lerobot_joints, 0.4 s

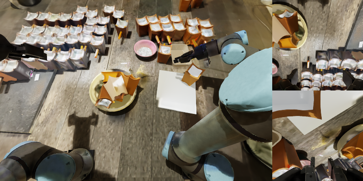R joints 61 -76 109 -105 -44 -84, 563 -247 169, 15 74 -66, -77 50 40, 29. L joints 73 -126 113 -103 -83 -15, 371 369 422, 46 0 -89, -2 100 -1, 88. Camera 78 4 770, 42 0 -91, 0 -100 0
{"right_j1.pos": 60.7, "right_j2.pos": -75.8, "right_j3.pos": 109.2, "right_j4.pos": -104.5, "right_j5.pos": -44.4, "right_j6.pos": -83.5, "right_grip.pos": 33, "left_j1.pos": 73.3, "left_j2.pos": -126.2, "left_j3.pos": 112.5, "left_j4.pos": -103.2, "left_j5.pos": -83.2, "left_j6.pos": -15.1, "left_grip.pos": 100}

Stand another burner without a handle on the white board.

{"right_j1.pos": 79.8, "right_j2.pos": -61.8, "right_j3.pos": 84.1, "right_j4.pos": -84.1, "right_j5.pos": -53.2, "right_j6.pos": -63.9, "right_grip.pos": 32, "left_j1.pos": 73.3, "left_j2.pos": -126.2, "left_j3.pos": 112.5, "left_j4.pos": -103.2, "left_j5.pos": -83.2, "left_j6.pos": -15.1, "left_grip.pos": 100}
